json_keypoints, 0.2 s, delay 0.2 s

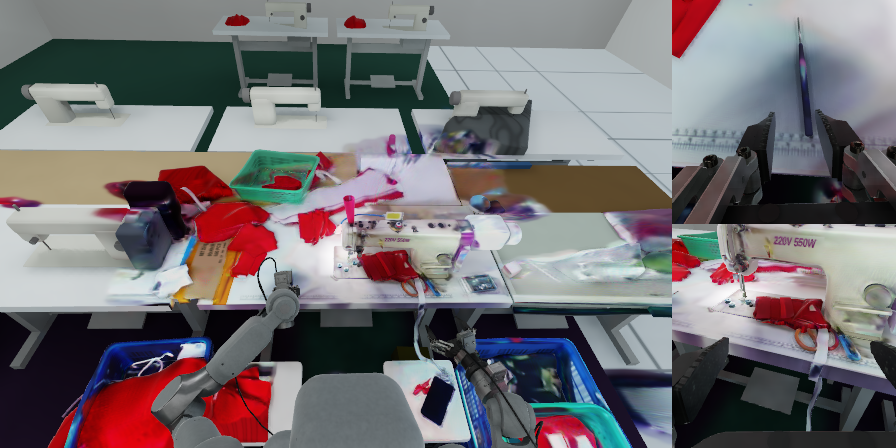R 422 -322 175, 93 26 -25, 28 -96 3, 100. L 621 173 51, 65 7 -76, 10 -99 0, 30. Camera -61 33 1108, 69 -3 -72, -2 -100 2
{"right": {"points": [310.5, -352.8, 205.2, 405.6, -263.7, 173.0, 439.1, -379.3, 177.0]}, "left": {"points": [542.7, 164.9, 142.1, 623.4, 148.4, 51.4, 618.2, 197.9, 51.4]}}

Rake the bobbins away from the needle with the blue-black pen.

{"left": {"points": [554.6, 152.8, 123.5, 634.3, 137.1, 32.0, 629.2, 185.2, 32.0]}}
